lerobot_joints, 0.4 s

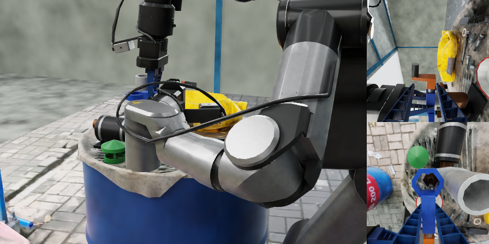R joints -121 -25 95 -63 65 -77 140, 422 53 176, 9 3 -100, 22 -98 -1, 22. L joints -4 50 -9 -109 -42 -57 89, 326 86 184, 19 -98 1, -1 -1 -100, 39. Camera -121 973 430, 42 -86 -29, -90 -44 0
{"right_j1.pos": -121.0, "right_j2.pos": -24.6, "right_j3.pos": 95.5, "right_j4.pos": -63.3, "right_j5.pos": 64.5, "right_j6.pos": -77.2, "right_j7.pos": 140.1, "right_grip.pos": 22, "left_j1.pos": -4.1, "left_j2.pos": 50.1, "left_j3.pos": -9.3, "left_j4.pos": -109.2, "left_j5.pos": -41.9, "left_j6.pos": -57.0, "left_j7.pos": 89.5, "left_grip.pos": 38}

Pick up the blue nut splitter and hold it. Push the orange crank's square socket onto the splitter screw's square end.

{"right_j1.pos": -120.9, "right_j2.pos": -24.7, "right_j3.pos": 95.5, "right_j4.pos": -63.4, "right_j5.pos": 64.6, "right_j6.pos": -77.1, "right_j7.pos": 140.1, "right_grip.pos": 0, "left_j1.pos": -7.2, "left_j2.pos": 50.6, "left_j3.pos": -10.4, "left_j4.pos": -106.7, "left_j5.pos": -41.2, "left_j6.pos": -61.0, "left_j7.pos": 89.7, "left_grip.pos": 40}
